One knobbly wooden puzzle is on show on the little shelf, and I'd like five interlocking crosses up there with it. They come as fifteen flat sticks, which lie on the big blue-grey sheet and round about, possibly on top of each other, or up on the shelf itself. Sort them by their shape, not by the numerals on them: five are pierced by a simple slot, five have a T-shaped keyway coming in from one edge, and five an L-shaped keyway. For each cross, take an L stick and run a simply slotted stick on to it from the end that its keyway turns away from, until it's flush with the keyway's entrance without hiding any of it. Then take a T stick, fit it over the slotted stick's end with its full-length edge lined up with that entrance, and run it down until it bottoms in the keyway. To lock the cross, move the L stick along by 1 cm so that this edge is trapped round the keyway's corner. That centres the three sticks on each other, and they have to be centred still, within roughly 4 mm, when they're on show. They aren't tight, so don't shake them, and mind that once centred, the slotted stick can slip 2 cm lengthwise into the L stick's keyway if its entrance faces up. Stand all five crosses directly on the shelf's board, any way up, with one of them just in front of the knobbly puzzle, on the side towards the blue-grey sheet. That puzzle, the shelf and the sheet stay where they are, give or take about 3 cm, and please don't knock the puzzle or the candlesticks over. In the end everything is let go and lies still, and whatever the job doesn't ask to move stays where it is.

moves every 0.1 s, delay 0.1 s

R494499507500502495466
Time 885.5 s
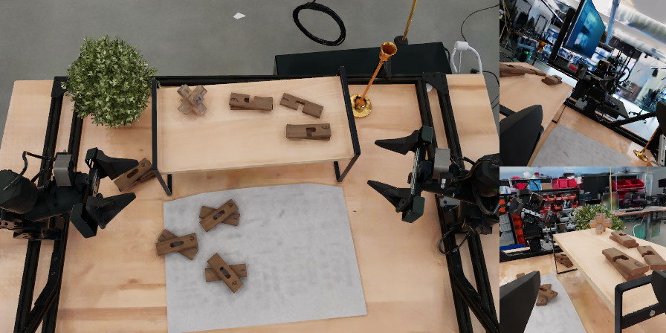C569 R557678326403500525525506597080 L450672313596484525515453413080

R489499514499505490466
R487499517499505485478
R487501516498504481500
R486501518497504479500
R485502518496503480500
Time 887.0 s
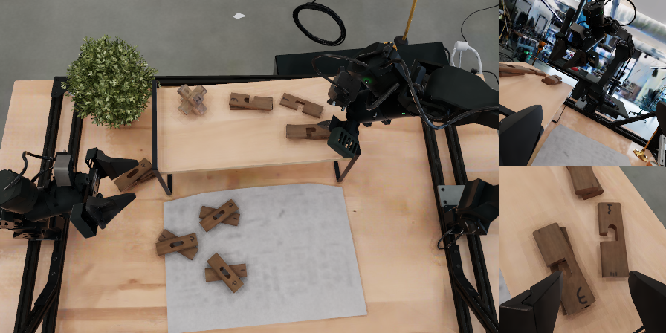C569 R535679351448581525537495593047 L450672313596484525515453413080

R492502511494500489500
R493503509494500490500
R492503510493500489500
R492502510493499489500
R497502505496499494500
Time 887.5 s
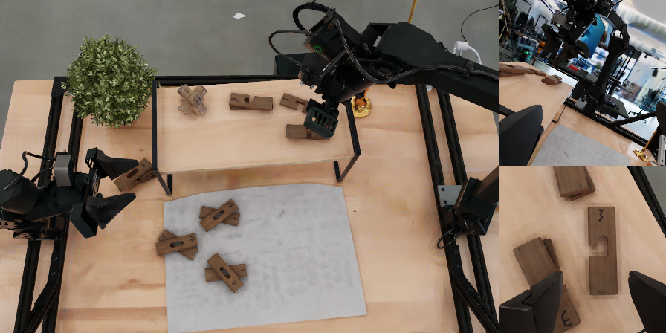C569 R530680357468593515536497593047 L450672313596484525515453413080

R497501504498500497500
R496501504498500497500
R495501505498500496500
R497502504498500497500
R497502504498500497500
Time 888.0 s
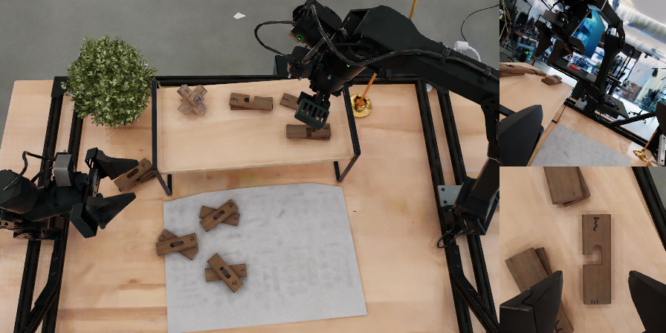C569 R528681360474596511535499594047 L450672313596484525515453413080

R497501504498500497500
R497501504498500497500
R498501502
R499501501
hold
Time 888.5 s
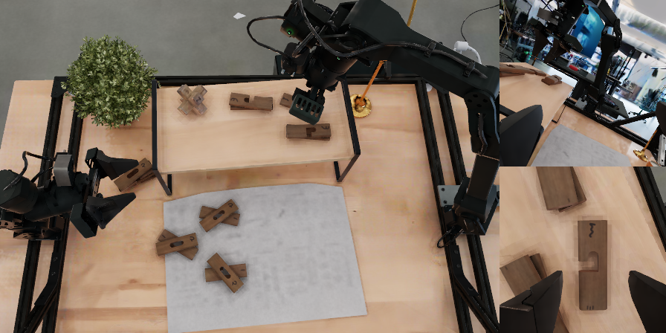C569 R527681361478597509535500594047 L450672313596484525515453413080

hold
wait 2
R500503500
R501505500
R502506499
R501505500
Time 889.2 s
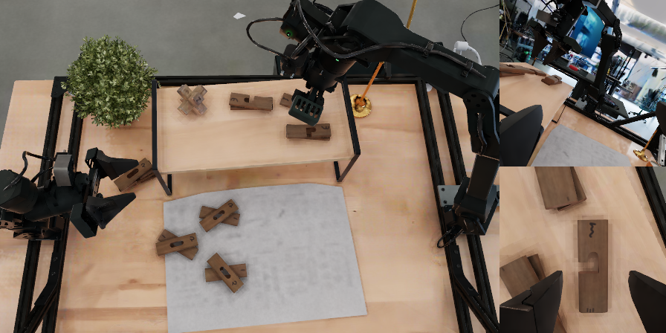C569 R527683361478597508535500594047 L450672313596484525515453413080

R501505500
R501505500
R501504499
R501504499
R502505500499499500500
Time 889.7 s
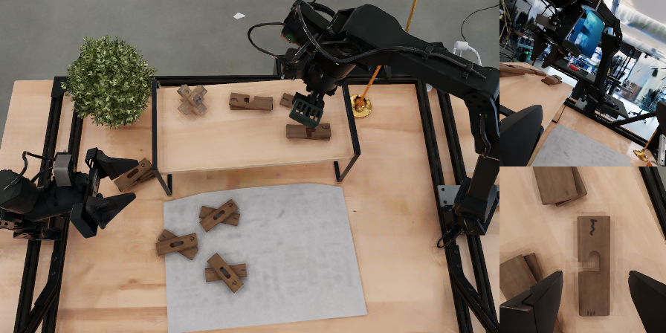C569 R527685361478597508535500594047 L450672313596484525515453413080

R502505500
R501505500
R501505500
R501504500
R501504500
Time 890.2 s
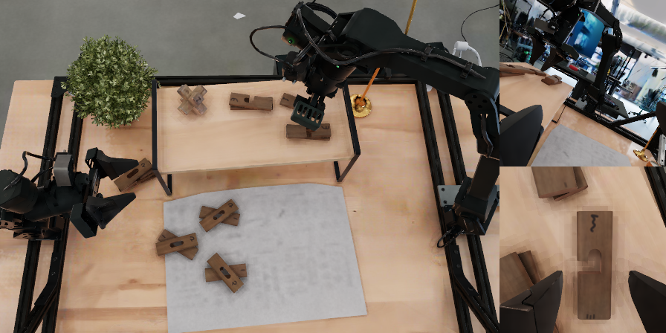C569 R528688361478597507534501594047 L450672313596484525515453413080

R501504499
R501505499
R501505500
R501505500
R500505500
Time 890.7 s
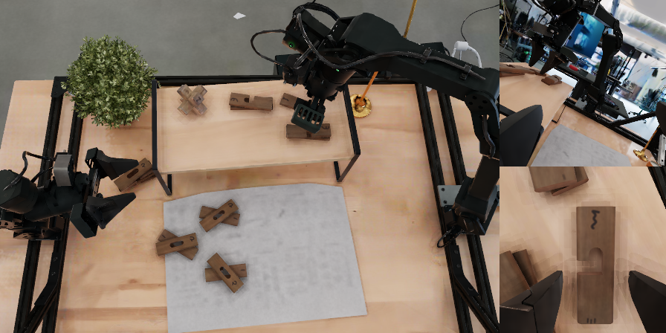C569 R528690361478597507534501594047 L450672313596484525515453413080

R500505500
R500503500
R500503500
R500503500
R500503500
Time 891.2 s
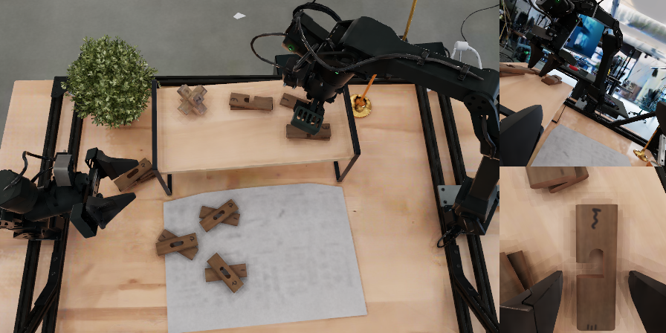C569 R528692361478597507534501594047 L450672313596484525515453413080

R500503500
R500503500
R500500500
hold
hold
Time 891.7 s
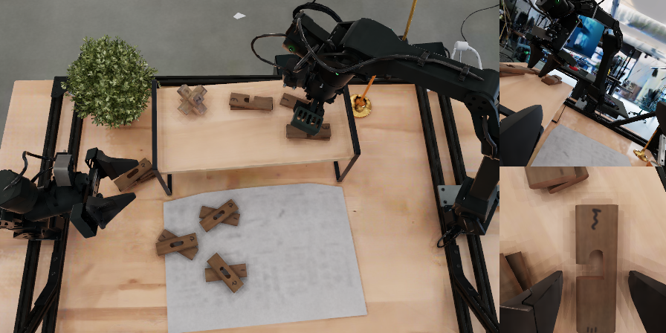C569 R528692361478597508534501594047 L450672313596484525515453413080

hold
R501499500
hold
R501500499500500500460
R500500499501500500460
R500499500501500500467
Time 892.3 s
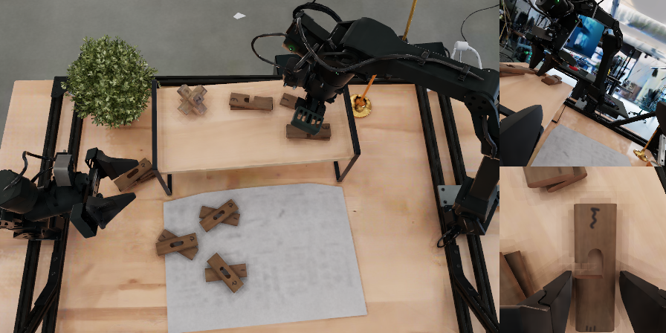C569 R528692361478597508534500594030 L450672313596484525515453413080

R500499500500500500473
R500499500500500500473
R500500499500500500473
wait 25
R500491501
R500483500
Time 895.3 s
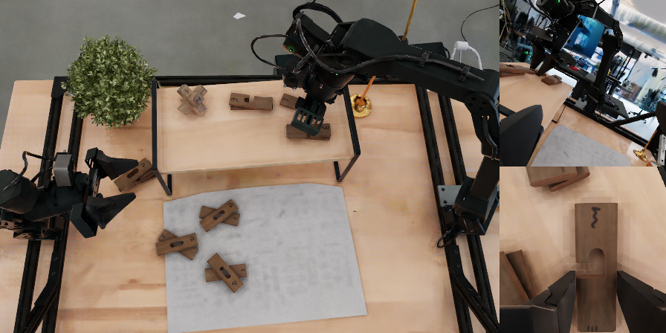C569 R528692361478597508534500594028 L450672313596484525515453413080

R500474490500498500490
R501470479499495499490
R501475470499492498490
R503482467499492497490
R503487466499492497490
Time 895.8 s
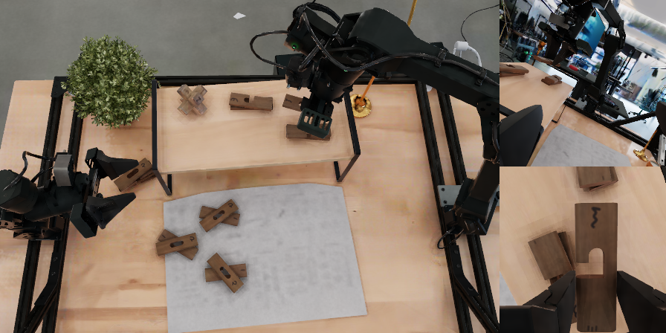C569 R529680352479598505527500596028 L450672313596484525515453413080

R504495466502490496490
R505503465506488495490
R504506473506490495490
R504510474506490496490
R505514472507489496490
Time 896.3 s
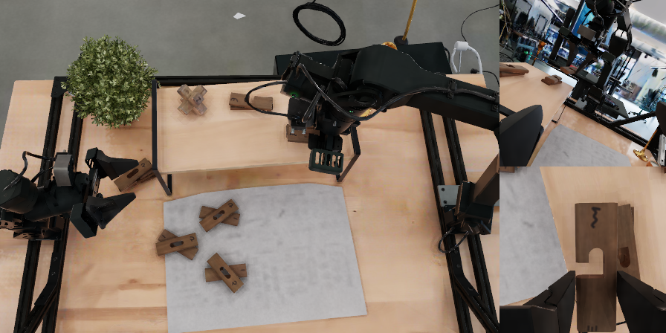C569 R532679336485598508510493599028 L450672313596484525515453413080

R505514474507490496490
R504515477506493498490
R505519474506494498490
R505520474506494498490
R506521475504503501490
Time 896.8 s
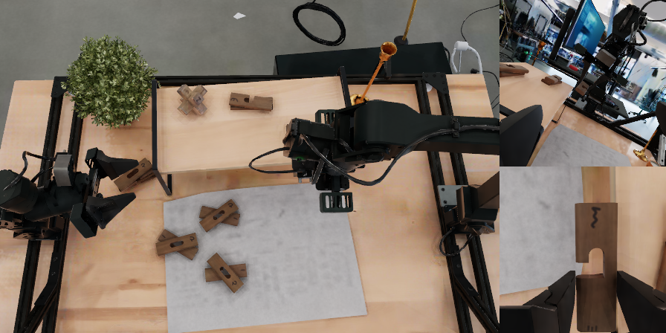C569 R535687323487598518493482598028 L450672313596484525515453413080

R506523475501511503490
R504518480500512503490
R504519481498513503490
R505523478497515504490
R504518484497511503490
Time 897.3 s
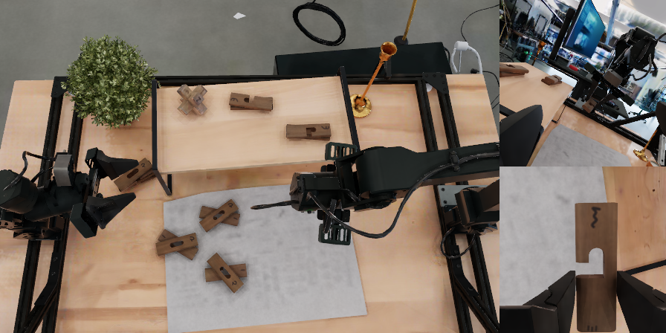C569 R538697312486597521511480597028 L450672313596484525515453413080

R504518484497512503490
R505522481497515503490
R506527477496518504490
R506526479496519504490
R506525481496518504490
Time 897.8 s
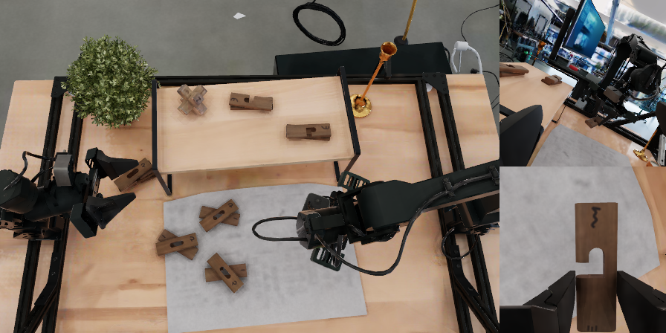C569 R541708303486597520537487592028 L450672313596484525515453413080

R506524483496519504490
R505521485496519504490
R505520486496518503490
R503512492498511502490
R503511494498510501490
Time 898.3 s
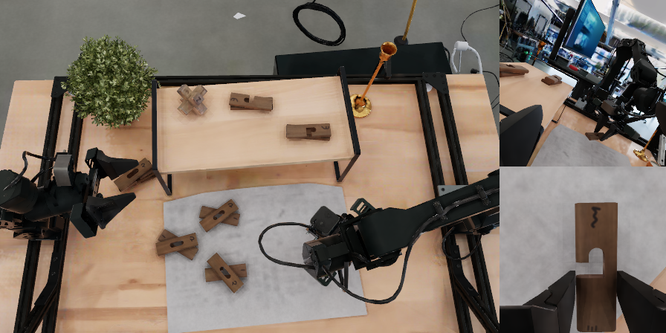C569 R544718295485597519565495576028 L450672313596484525515453413080

R504512494498511501490
R504512493498512502490
R503510495499507501490
R503508498
R504506499
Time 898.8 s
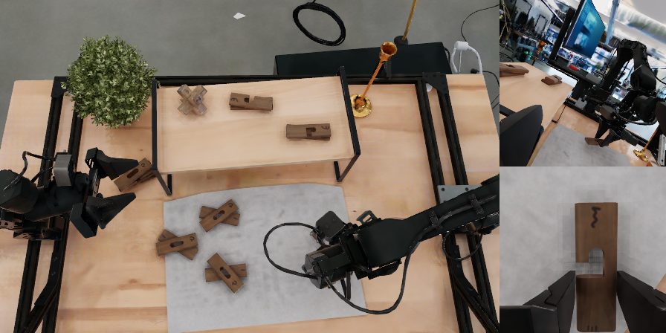C569 R545723292486597519575498566028 L450672313596484525515453413080

R503506499
R502505498
R502505499
R503505499
R502505498
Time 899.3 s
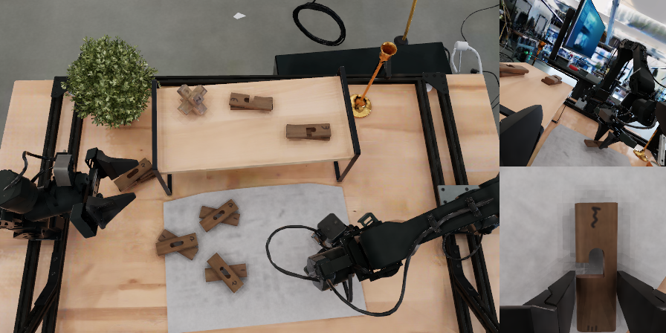C569 R546725292486597519575498566028 L450672313596484525515453413080

R501503499
hold
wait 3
R500502500
R500504500
R500503500
